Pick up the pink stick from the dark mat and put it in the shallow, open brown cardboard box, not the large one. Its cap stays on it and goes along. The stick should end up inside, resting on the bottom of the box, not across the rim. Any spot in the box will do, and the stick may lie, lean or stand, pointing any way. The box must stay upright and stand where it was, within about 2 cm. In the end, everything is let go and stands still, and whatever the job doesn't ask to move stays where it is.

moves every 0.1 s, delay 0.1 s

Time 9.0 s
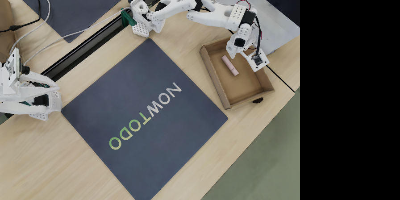C578 R579635316529595489418519446035

hold
hold
hold
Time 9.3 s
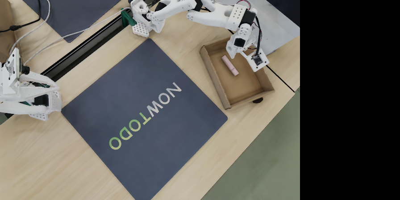C578 R579635316529595489418519446035

hold
hold
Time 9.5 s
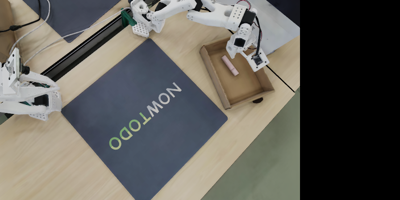C578 R579635316529595489418519446035

hold
hold
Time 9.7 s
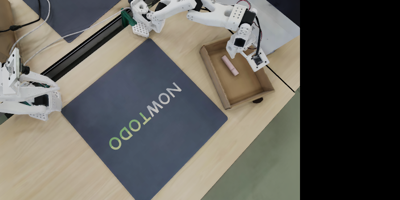C578 R579635316529595489418519446035

hold
hold
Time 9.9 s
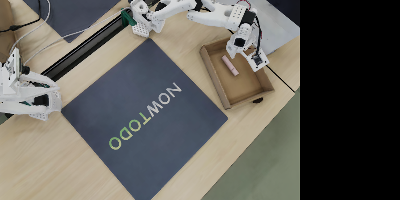C578 R579635316529595489418519446035

hold
hold
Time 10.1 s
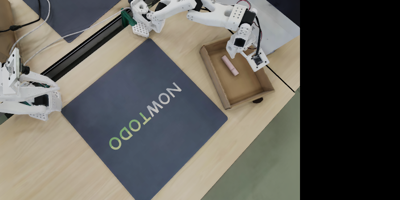C578 R579635316529595489418519446035

done
